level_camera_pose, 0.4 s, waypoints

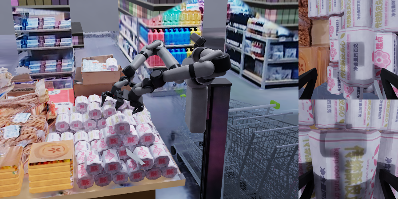R -245 750 1908, -37 88 -31, -87 -44 -21, 88. L -120 610 1535, -48 81 34, 88 44 19, 90. Camera 928, 0 34 94, 100 0 0
R439687727463588469413456479088 L470653634452581534588544519090

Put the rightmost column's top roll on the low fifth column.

R440683727464588470412457479090 L466666637452581534588544519090
